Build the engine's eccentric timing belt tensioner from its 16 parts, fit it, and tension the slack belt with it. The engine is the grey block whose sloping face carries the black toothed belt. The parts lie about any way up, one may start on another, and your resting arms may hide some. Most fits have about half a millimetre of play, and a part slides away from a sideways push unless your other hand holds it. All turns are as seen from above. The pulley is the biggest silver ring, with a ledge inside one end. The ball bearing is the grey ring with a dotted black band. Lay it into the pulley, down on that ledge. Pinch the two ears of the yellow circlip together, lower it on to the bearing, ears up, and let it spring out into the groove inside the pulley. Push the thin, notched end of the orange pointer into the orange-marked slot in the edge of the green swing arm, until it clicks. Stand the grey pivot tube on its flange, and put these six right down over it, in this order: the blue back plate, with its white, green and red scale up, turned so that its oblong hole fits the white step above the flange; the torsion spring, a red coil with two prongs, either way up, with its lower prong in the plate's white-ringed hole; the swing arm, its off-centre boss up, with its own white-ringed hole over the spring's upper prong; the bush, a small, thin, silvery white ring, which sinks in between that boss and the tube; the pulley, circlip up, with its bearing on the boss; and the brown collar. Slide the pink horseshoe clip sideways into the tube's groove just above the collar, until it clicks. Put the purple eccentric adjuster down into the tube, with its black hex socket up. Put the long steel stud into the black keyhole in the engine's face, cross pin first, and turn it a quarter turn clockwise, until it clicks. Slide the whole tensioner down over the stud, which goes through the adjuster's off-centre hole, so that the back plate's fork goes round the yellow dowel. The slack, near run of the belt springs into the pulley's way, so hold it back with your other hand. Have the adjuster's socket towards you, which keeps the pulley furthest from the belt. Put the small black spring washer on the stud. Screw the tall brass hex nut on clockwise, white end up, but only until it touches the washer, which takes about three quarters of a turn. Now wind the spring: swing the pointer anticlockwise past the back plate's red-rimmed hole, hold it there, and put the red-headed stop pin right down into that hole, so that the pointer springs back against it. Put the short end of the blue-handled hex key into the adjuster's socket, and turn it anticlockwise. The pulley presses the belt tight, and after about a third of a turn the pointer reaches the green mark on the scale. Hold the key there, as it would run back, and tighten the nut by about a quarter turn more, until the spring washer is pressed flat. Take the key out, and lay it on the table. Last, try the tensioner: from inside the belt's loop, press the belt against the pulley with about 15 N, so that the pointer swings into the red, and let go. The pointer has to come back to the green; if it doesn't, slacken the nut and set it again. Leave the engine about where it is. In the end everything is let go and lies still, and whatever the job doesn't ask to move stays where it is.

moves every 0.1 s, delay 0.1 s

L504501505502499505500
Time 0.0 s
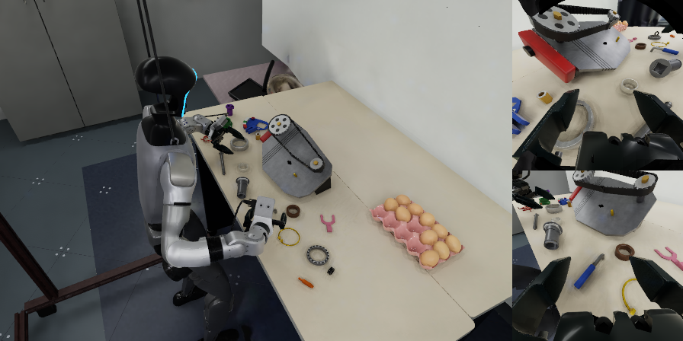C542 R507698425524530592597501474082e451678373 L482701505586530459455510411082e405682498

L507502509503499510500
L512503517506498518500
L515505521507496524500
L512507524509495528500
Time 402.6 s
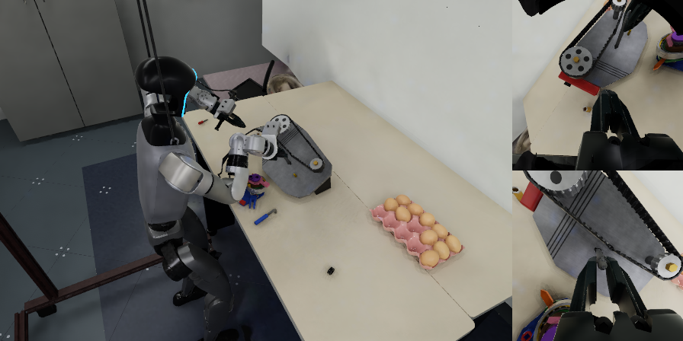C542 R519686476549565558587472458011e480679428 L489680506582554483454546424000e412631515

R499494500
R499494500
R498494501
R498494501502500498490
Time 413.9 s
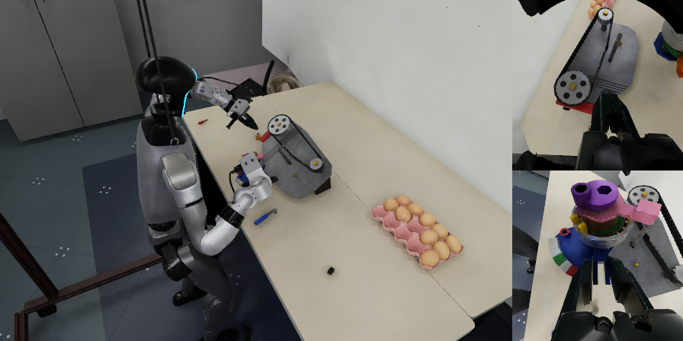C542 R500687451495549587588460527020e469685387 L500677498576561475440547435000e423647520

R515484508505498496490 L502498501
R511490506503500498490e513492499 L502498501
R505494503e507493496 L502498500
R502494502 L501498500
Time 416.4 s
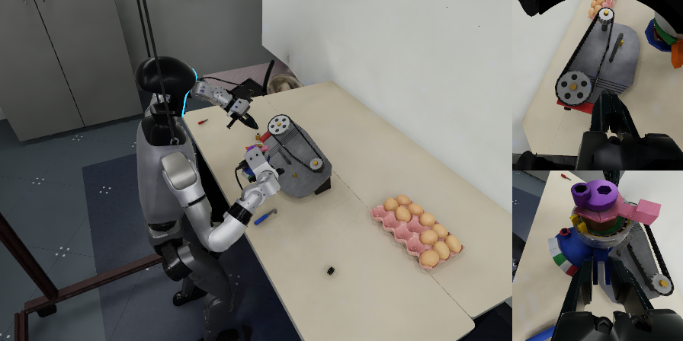C542 R504681454495544590584454528020e474682388 L500676498576560475441548435000e423647520

R519490511499501501490 L498489486503504502500
R521492512498501502490 L496490484503505504500
R521492512498502503490 L495492484503505505500
R522493511498502502490 L494494485503505506500
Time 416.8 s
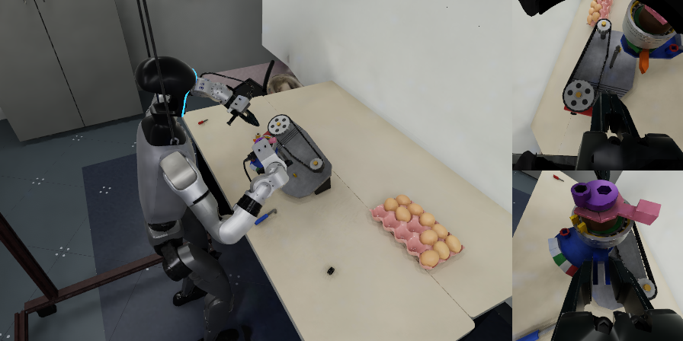C542 R512676459495543590584453527020e481679392 L500669494575561475438552442000e427645520

R517499507e513489505 L494494485502504506500
R512505505e508492501 L494494485502504506500
R506508504 L494494485503504506500
R504506505 L494495485503505506500
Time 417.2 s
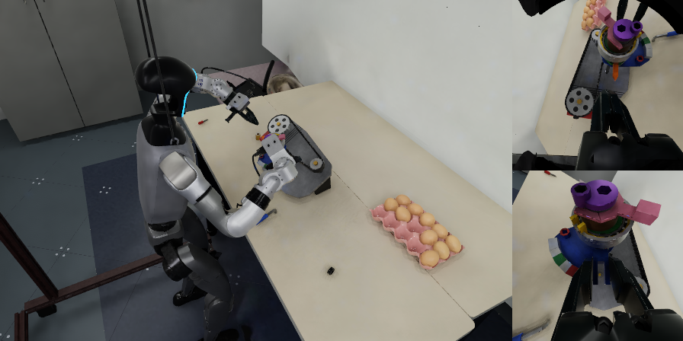C542 R517676461496545589585455526020e485676395 L500665489572564474433553447000e431643520

R504506504 L496496485503504506500
R504506504 L497496485503504506500
R505507503 L499498486502503505500
R505507503 L500501487502502505500
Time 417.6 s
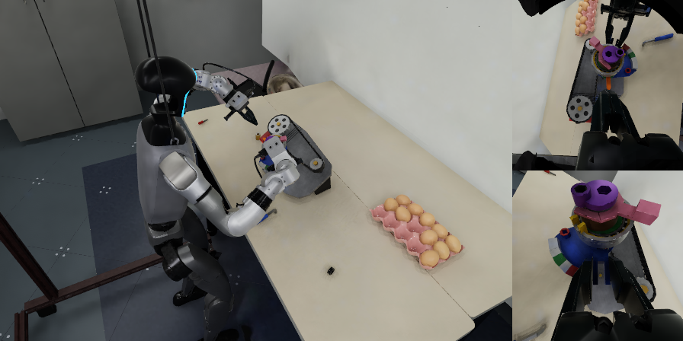C542 R518679462496545589586456526020e485676395 L499661482567568472428553455000e439641518

R505507504 L503503488501501505500
R505507504 L505503489501500504500
R504505503 L506506491500499503500
R502501502 L506506491
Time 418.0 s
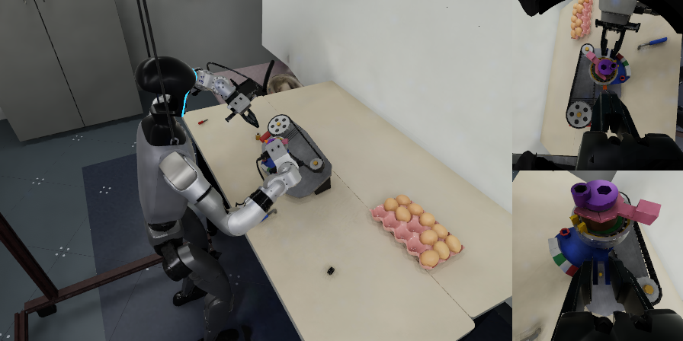C542 R519682462496545589586456526020e485677396 L500661478565570471426551457000e445640516

R500499502 L507506491
R500498502 L508505491e510495494
R500498502 L508506491e509494494
R500498502 L507507490
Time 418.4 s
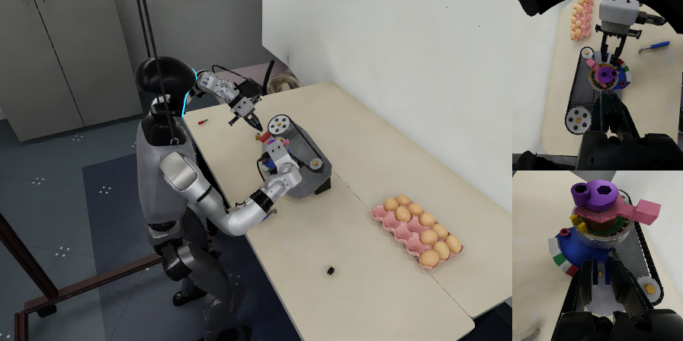C542 R520682462496545589586456526020e485677396 L504662474566570472426552456000e450640513

R500498502 L507508490
R500498502 L508506490
R500498502 L505504494
R500498502 L502502498
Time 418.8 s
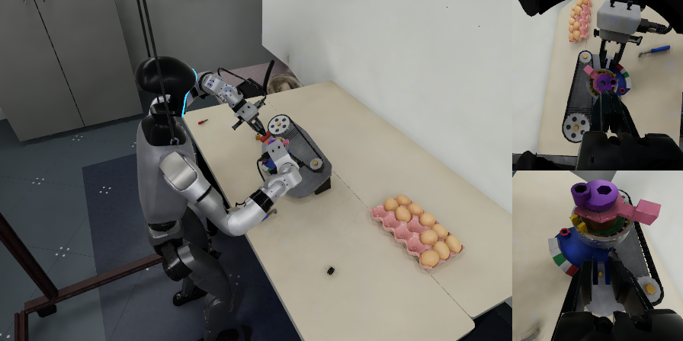C542 R520682462496545589586455526020e485677396 L506664470565571472426550456000e453639511

R500498502
hold
hold
hold
hold
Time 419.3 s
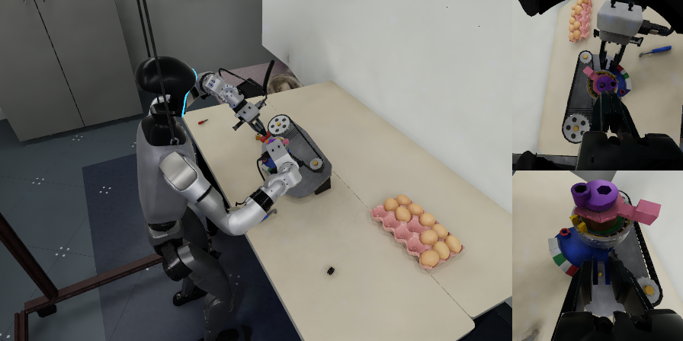C542 R520682463496545589585455526020e485677397 L506664471565571472426550456000e454640511

hold
hold
hold
L502503500497497498500
L504506501494494496500
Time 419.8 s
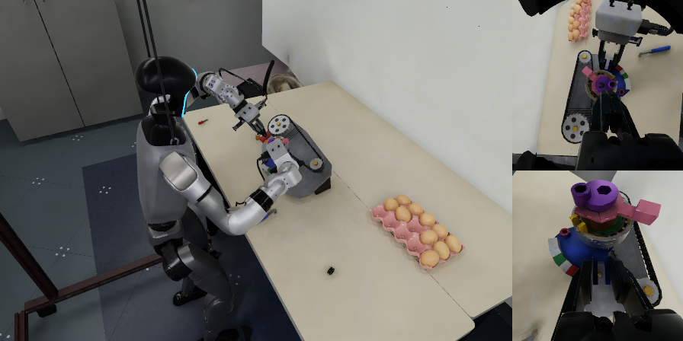C542 R520682463496545589585455526020e485677397 L506664471565571472426550455000e454642511

L504509502490491493500
L505508503488489490500
L504505502490491491500e491517505
L504501501492493492500e491507505
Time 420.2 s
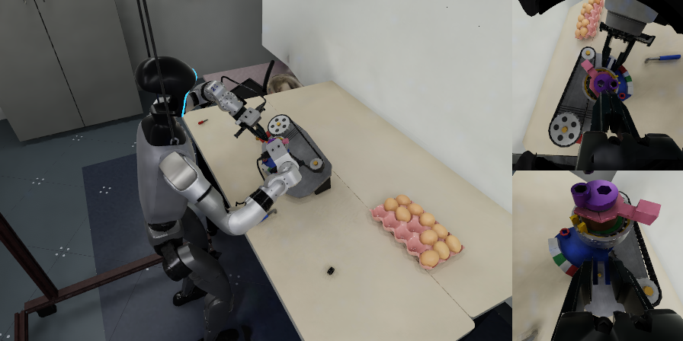C542 R520682463496545589585455526020e485677397 L508669472572564473435549441000e453649511

L503501499495497495500
L501505497497499498500
L502504500
L502504502
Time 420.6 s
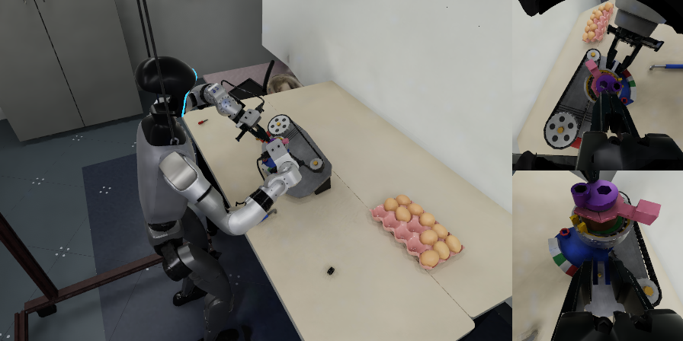C542 R520682463496545589585455526020e485677397 L509669472577558473441548436000e451651512

L501503501
L500502501
L499502502
L499502502
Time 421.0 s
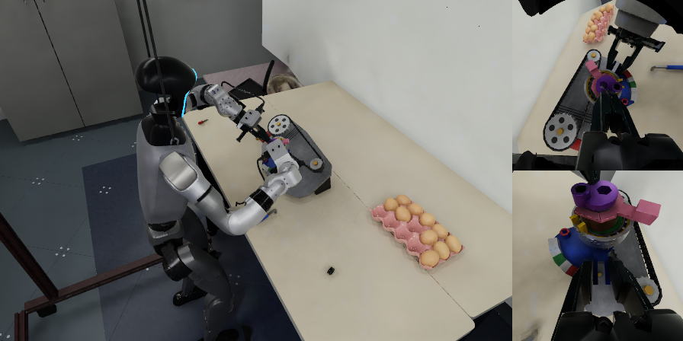C542 R520682463497545589585455526020e485677397 L510670472577557472441548435000e451651513

L499502502
L500502502
L500502502
L499502502
L499502502
L499502502
L499503502
L499503502
L499502502
L499503502
L499503502
R501501500 L500504503
R501502500 L500505503
R502503501 L501506503
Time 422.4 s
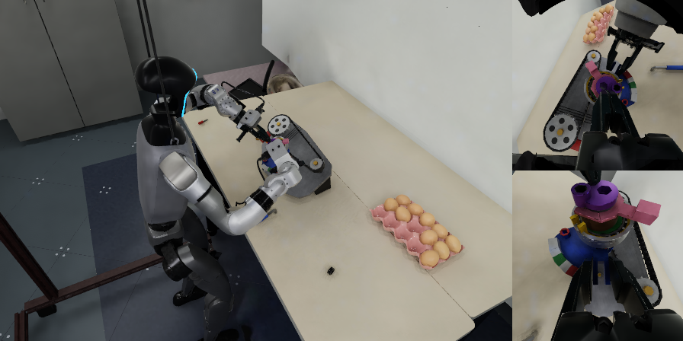C542 R520682463496545589585455526020e485677397 L510670471577557472441549436000e451651513

R502504501 L501506504
R502504501 L501507504
R502504502 L501506504
R502504502 L501506505
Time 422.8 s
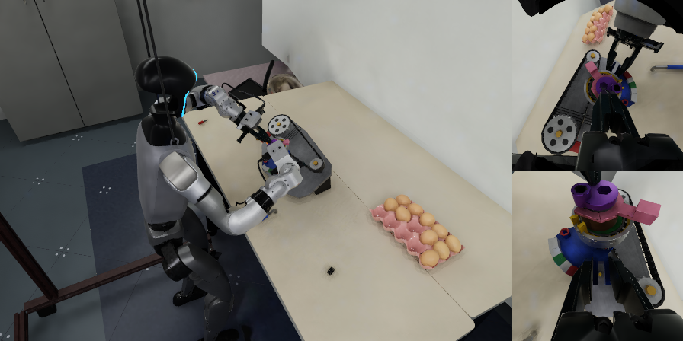C542 R520683463496544590585455526020e485677397 L510670471577557471441549436000e451652513

R501505501 L501507506
R503504500 L501507505
R503505500 L501508506
R503506501 L501509506
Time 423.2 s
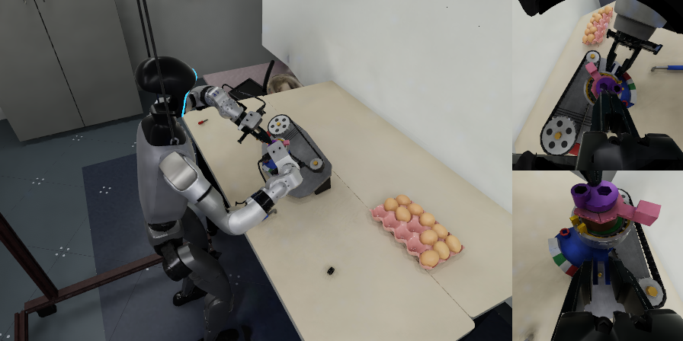C542 R520684463495543590585454526020e485677397 L511671471577556470440549436000e450652513

R504506501 L501510508502498502500
R504507501 L501510509502497502500
R504508501 L501512509502497502500
R504509501 L500513510502497503500
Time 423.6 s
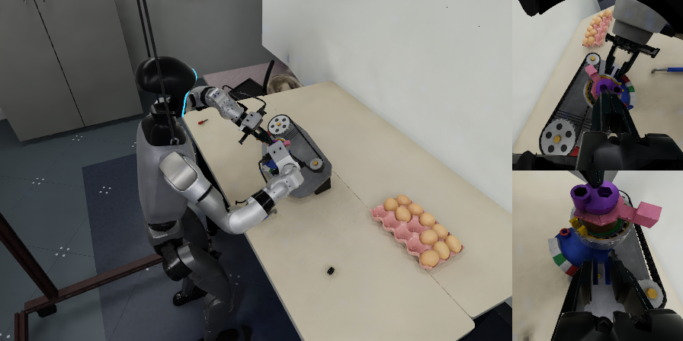C542 R521684464495543590584453527020e485677398 L511671470578554469441549436000e450652513

R504510501498502501490 L500514510503497504500
R504511500497502501490 L500514511503497504500
R504511500497502502490 L500515512503496504500
R504512500497503502490 L500516513503496504500
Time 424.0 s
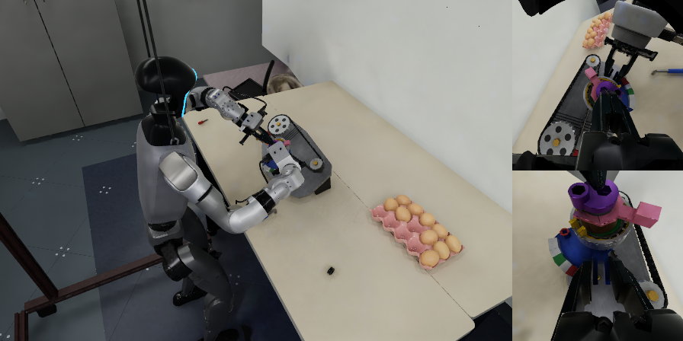C542 R521684465494542591584453527020e486677399 L512671470579553467441549437000e450653513

R503513499497503502490 L500517514503496505500
R504513499497503501490 L499518514504495505500
R504513498497503501490 L499519515504495505500
R504512498497503501490 L499518516504495505500
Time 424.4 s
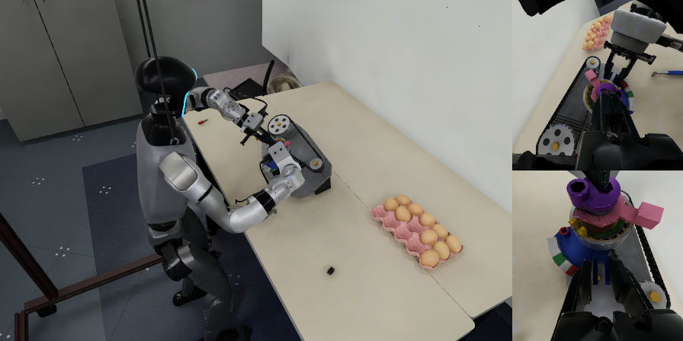C542 R521685465494541591584453527020e486677399 L513671469579551466440549437000e450653513

R504511498496503502490 L498518516504495506500
R504511498496503502490 L497518517505494506500
R504511497496503502490 L497518517505494506500
R504510497496503502490 L497518517505494506500
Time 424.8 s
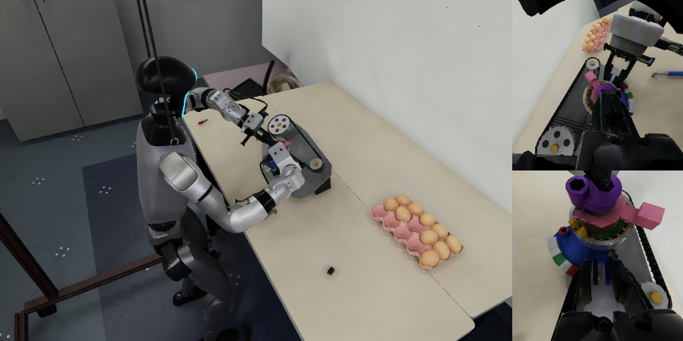C542 R522685465494541591584453527020e486677399 L513671469579551465440550437000e450653513

R504510497496502501490 L497518517505494506500
R504510497496502501490 L497518517505494506500
R504510497496503501490 L497518517505494506500
R503510497496503502490 L497518517505494506500
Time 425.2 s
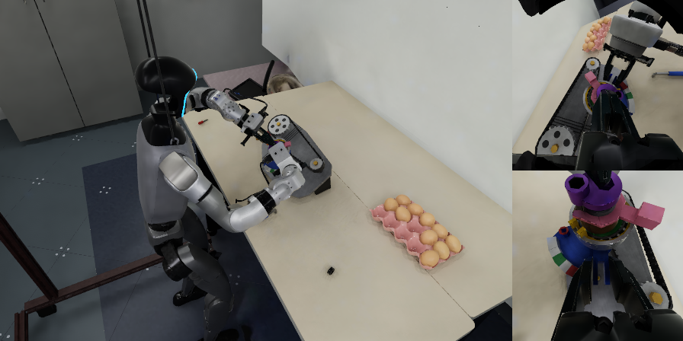C542 R522685466494541591584453527020e486677400 L513671469579551465440550437000e450653513

R503509497496503502490 L497518517505494506500
R503509497497503502490 L497518517505494506500
R503509497497503501490 L497518517505494506500
R503509497497503501490 L497518517505494506500
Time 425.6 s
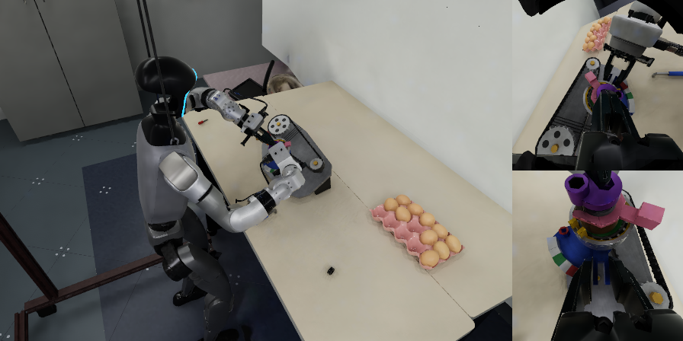C542 R522685466494542591584453527020e486677400 L513671469579551465440550437000e450653513

R503510497496503501490 L497518517505494506500
R503509497496503501490 L497518517505494506500
R503509497497503502490 L497517515504495506500
R502503498 L498508507502498503500
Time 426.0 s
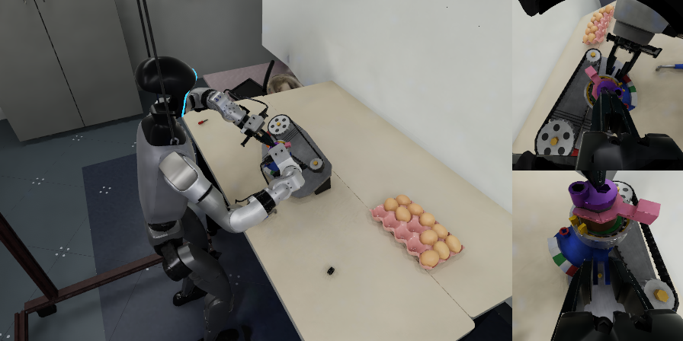C542 R522687465495544590585454527020e486677399 L513674472578555470441549436000e450654513

R502503498 L498507506502498503500
R502503498 L498506505501498503500
R502502499 L498506505
R501502499 L498505504
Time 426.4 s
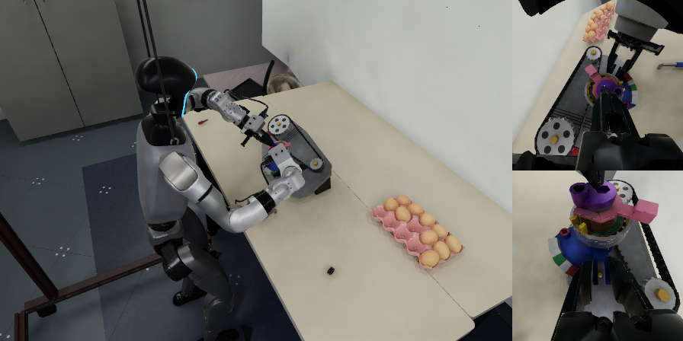C542 R522688465495544590585455527020e486677399 L513675473578555471441549436000e449654513

R501502499 L498505503
R501502499 L498505503
R501502499 L498505503
R501502499 L498505504
R501502499 L498505503
R501501499 L498504503
R501501499 L498504503
L498504503
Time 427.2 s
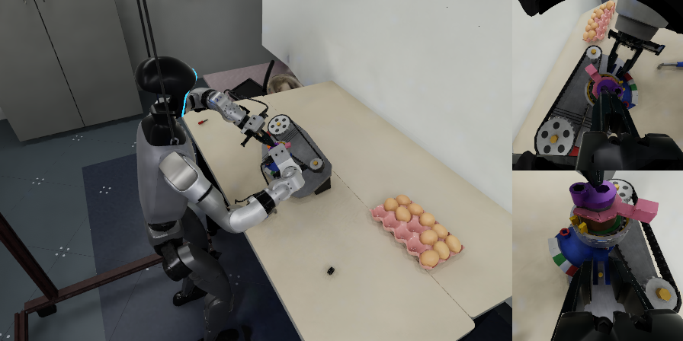C542 R522688465496544590586455526020e485677399 L513675473578556472441549436000e449654513

L498503503
L498503503
L498503503
L499503503
L499503503
L499502502
L499502501
L499502501
L499502501
L499502501
L499502501
L499502501
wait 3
L496494499
L494486499
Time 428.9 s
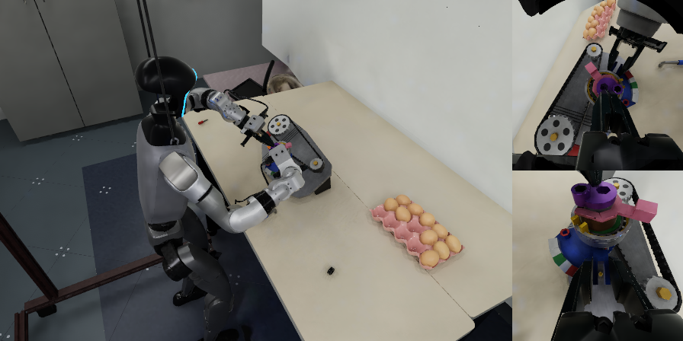C542 R522688465496544590586455526020e485677399 L512676474578557473441549435000e448654514

L495483511500504498500
L499480520498508495500
L505483525498510492500
L507489522498512493500
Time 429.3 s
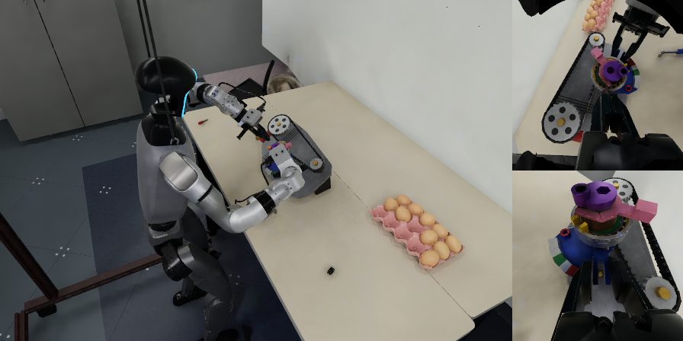C542 R523688465496544590586455526020e485677399 L509675482574561472438546436000e443651517

L512500517499509493500
L515508510500507493500
L516515504500505494500
L516517502500504494500
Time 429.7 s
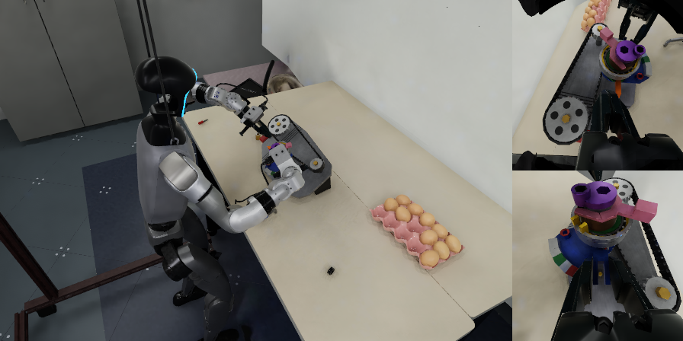C542 R523688465496544590586455526020e485677399 L511680489573559466435546440000e437652518

L515514501500503494500
L514510500500503494500
L510501498501503494500
L507494496500503495500
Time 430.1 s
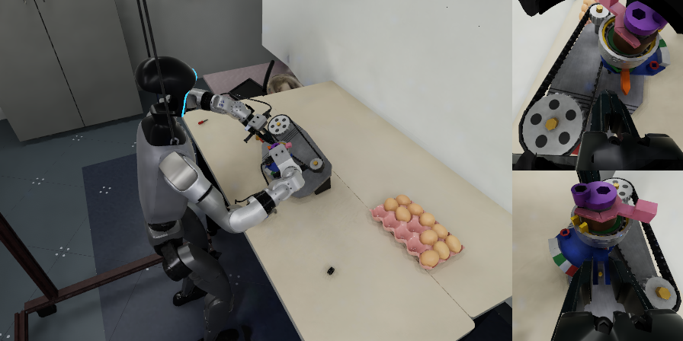C542 R523688465496544590586455526020e485677399 L515689492573559466435547440000e438656517

L506489495500503495500
L506489494500502495500
L506488493500503495500
L505488493500503495500
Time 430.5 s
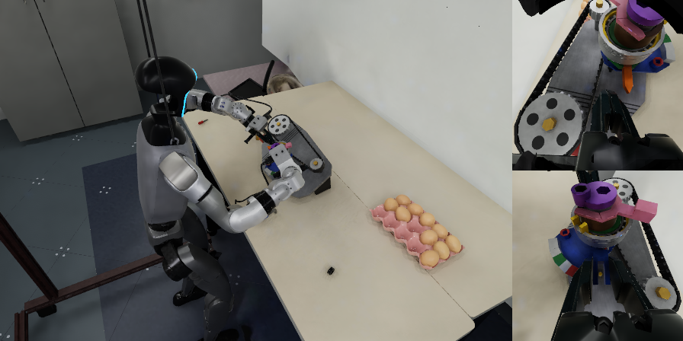C542 R523688465496544590586455526020e485677399 L515689492573559466435547440000e438657517

L505487492499503495500
L505487493499503495500
L505487493499503495500
L505487493499503494500
L506487493499503494500
L506487493500503494500
L506487494500503495500
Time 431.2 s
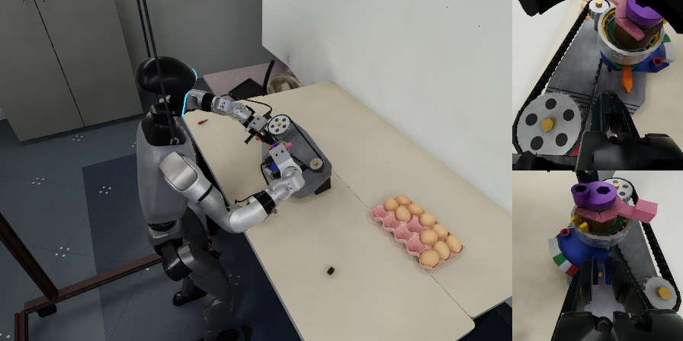C542 R523688465496544590586455526020e485677399 L515690492573559466435547440000e438657517

L506487494500503495500
L505487493500503495500
L505488494500502495500
L505487493499502495500
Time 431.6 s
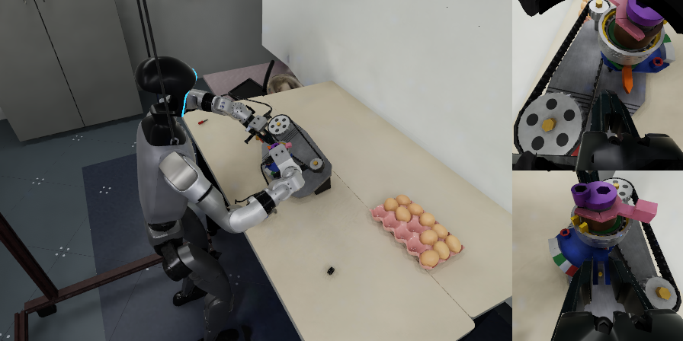C542 R522688465496544590586455526020e485677399 L515689492573559466435547440000e439657517

L508491495499503495500
L510496495499503495500
L512497497500503495500
L511496498500503495500
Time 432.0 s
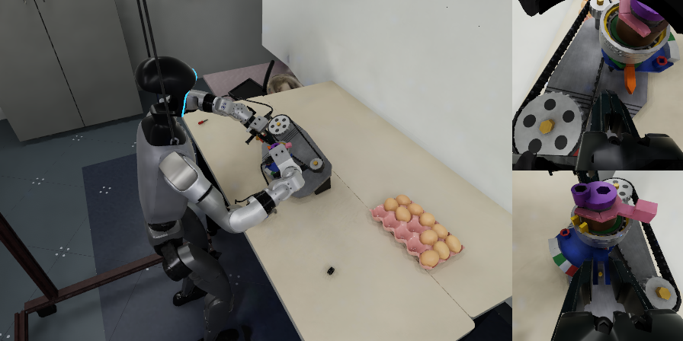C542 R522688465496544590586455526020e485677399 L516691492573559466435546440000e439657517

L511491498500503495500
L512486497499503494500
L512484497500503495500
L512483497500503494500
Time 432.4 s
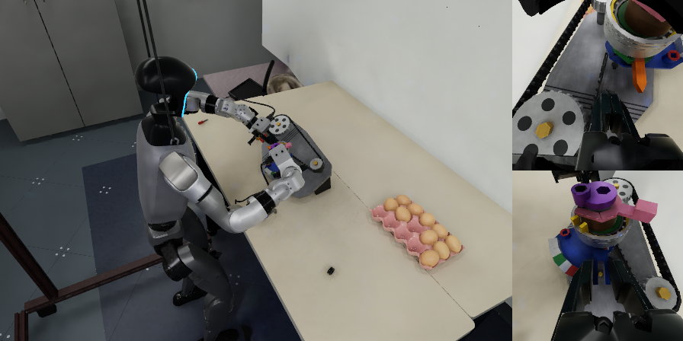C542 R522688465496544590586455526020e485677399 L518692494573560466434546440000e440658516

L511483497500502494500
L511483496500502493500
L510482497500502493500
L510482497500501492500
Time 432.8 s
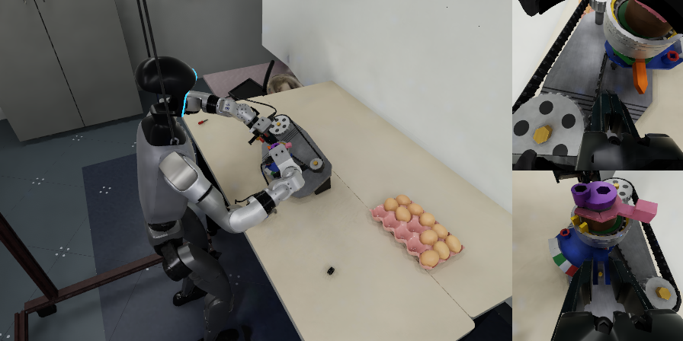C542 R522688465496544590586455526020e485677399 L518693493571561464433544441000e441658516

L510482497501501492500
L510482497501501492500
L510482498501501492500
L510482498501501492500
L510482498501501492500
L510482498501501492500
L510482498501501492500
L510483498500501492500
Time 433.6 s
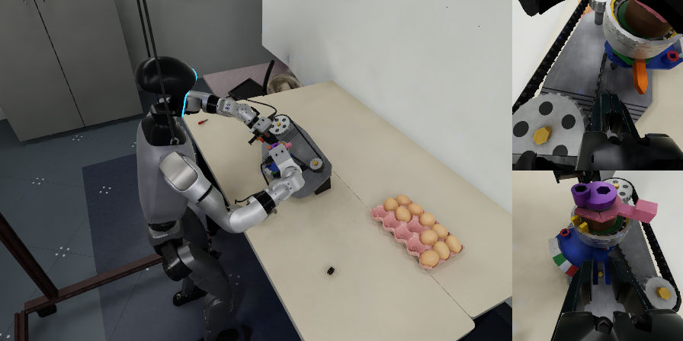C542 R522688465496544590586455526020e485677399 L518692493571560464433545441000e441658516

L508485498500500494500
L506490500500500496500
L504492501
L504493501
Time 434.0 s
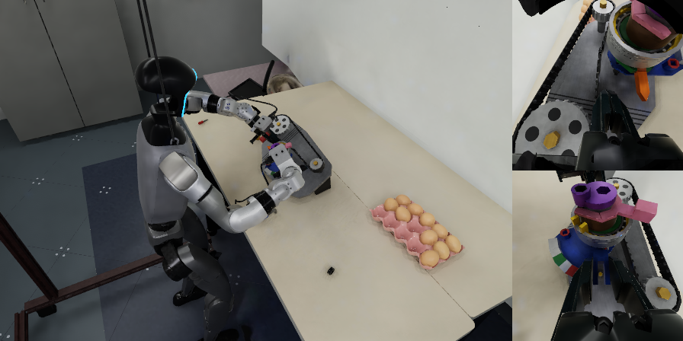C542 R522688465496544590586455526020e485677399 L520690492573558463433547442000e442658515

L503493501
L503493501
L503493501
L504493502
L504493502
L503494502
L503494502
L503494502
L503495502
L503495502
L503495502
L503495502
L503495502
L503495502
L503495502
L503495502
R502502501500499499490 L503495502
R504505502501497498490 L503495502
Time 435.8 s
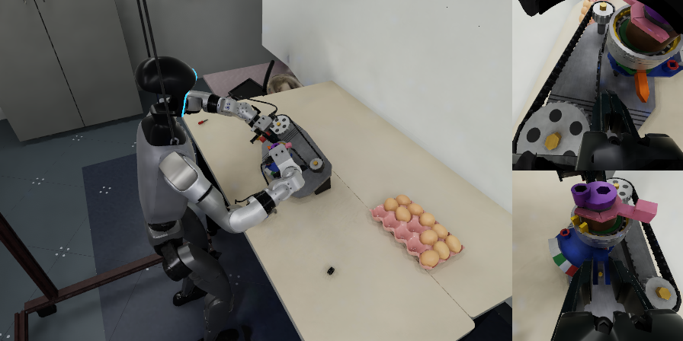C542 R523688465496544590585455526020e486677400 L520690492573557463433547442000e442658515

R504507503 L503495502
R503508503 L503495502
R503507503 L503495502
R502508502 L503495502
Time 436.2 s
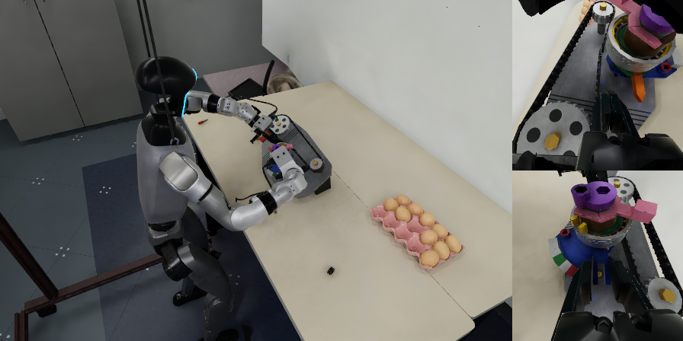C542 R524690465495543590584454527020e486677401 L520690492573557463433547442000e442658515

R502508502 L503495502
R503508501 L503495502
R504508502 L503495502
R504508502 L503495502
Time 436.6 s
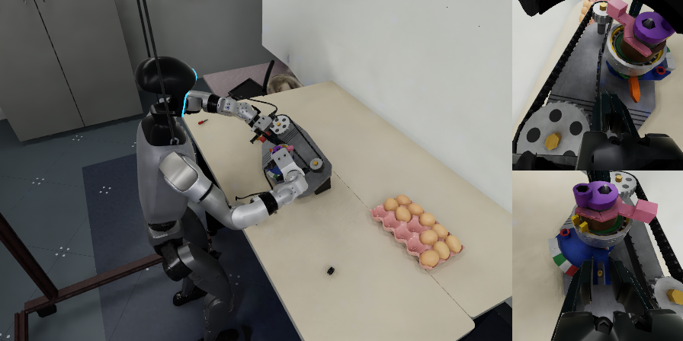C542 R525692466494543590584453527020e487677402 L520690492573557463433547442000e442658515

R502506502 L503495502
R501503501 L503495502
L503495502
L503495502
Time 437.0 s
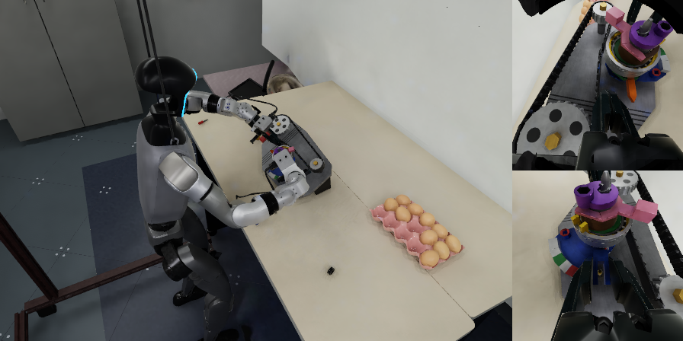C542 R526693466495543590584453527020e487677403 L520690492573557463433547442000e442658515

L503495502
L503495502
L503495502
L503495502
L503495502
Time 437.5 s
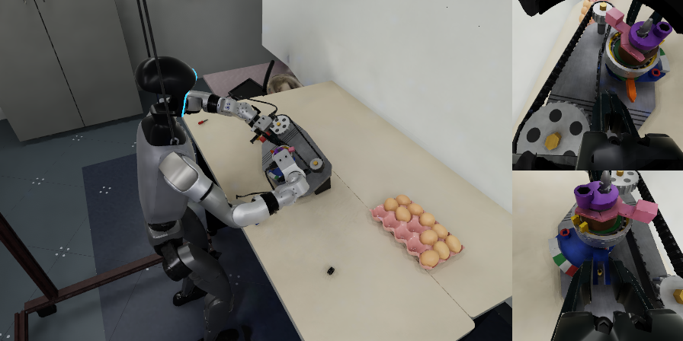C542 R526694466495543590584453528020e487677403 L520690492573557463433547443000e442658515

L503495502
L503495502
L503495502
L503495502
L503495502
L503495502
R501502501 L503495502
R502503501 L503495502
R502504501 L503495502
R502503501 L503495502
R502504501 L503495502
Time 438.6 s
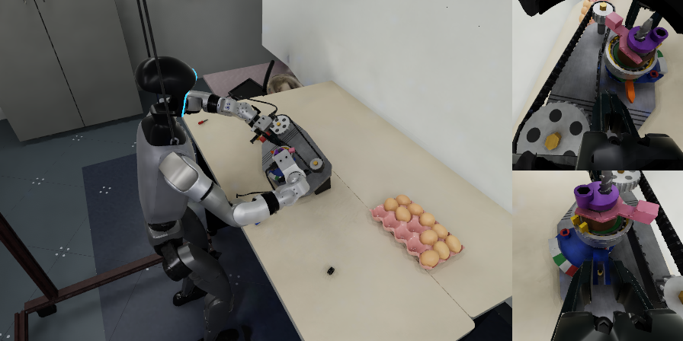C542 R526695467494543590584454528020e487676404 L520690492573557463433547443000e442658515

R502504501 L503495502
R502504501 L503495502
R502504500 L503495502
R502504500 L503495502
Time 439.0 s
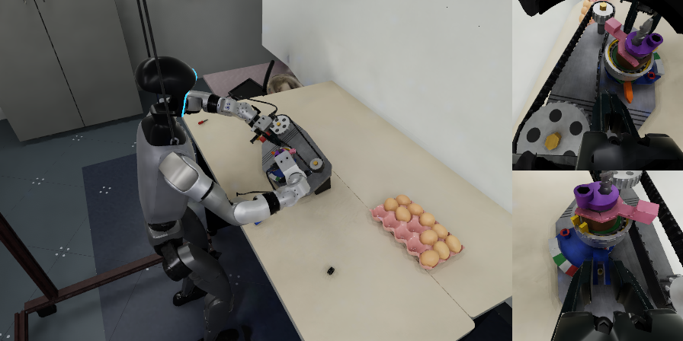C542 R527696467494543590584453528020e488676405 L520690492573557463433547443000e442658515

R503504500 L503495502
R503504501 L503495502
R502504501 L503495502
R502502501 L503495502
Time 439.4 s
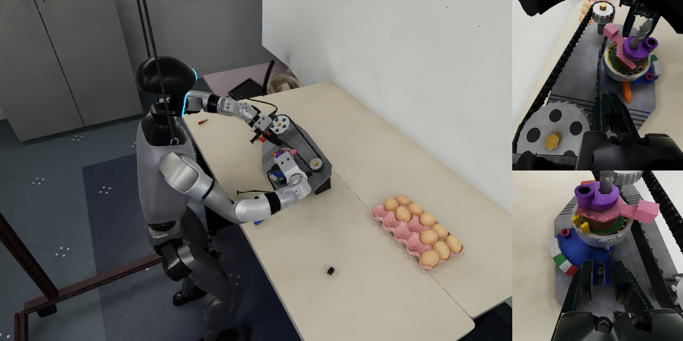C542 R527697468494543590584454528020e488676406 L520690492573557463433547443000e442658515

R501501500 L503495502
L503495502
L503495502
L503495502
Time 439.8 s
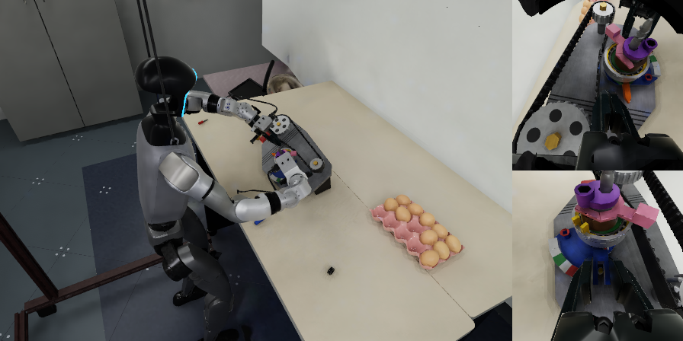C542 R527698468494543590584453528020e489675407 L520690492573557463433547443000e442658515

L503495502
L503495502
L503495502
L503495502
L503495502
L503495502
L503495502
L503495502
L503495502
L503495502
R501502500 L503495502
R502503500 L503495502
R502504501 L503495502
R502505501 L503495502
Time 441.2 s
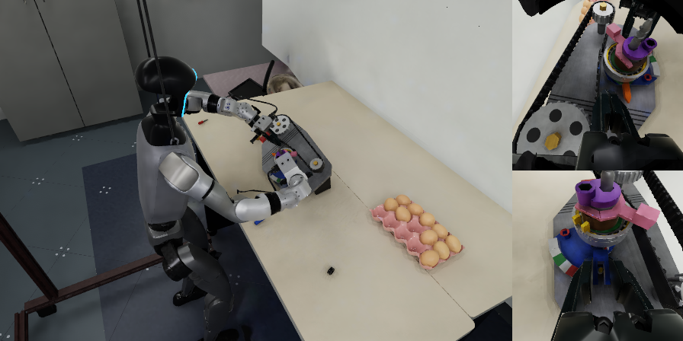C542 R528698468494543590583453528020e489675407 L520690492573557463433547443000e442658515

R502504501 L503495502
R502503501 L503495502
R502503501 L503495502
R502503501 L503495502
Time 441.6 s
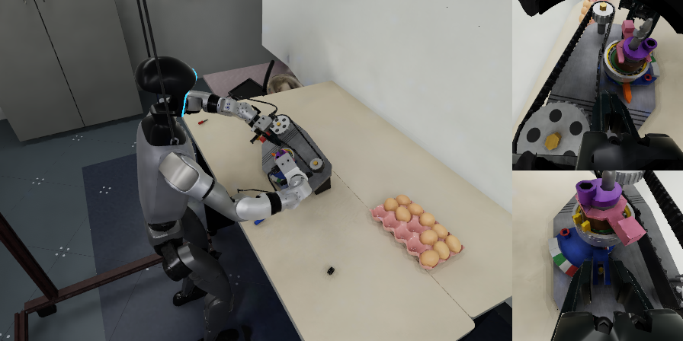C542 R528698468493542590583452529020e489675407 L520690492573557463433547443000e442658515

R502502501 L503495502
R502503501 L503495502
R502502501 L503495502
R502503501 L503495502
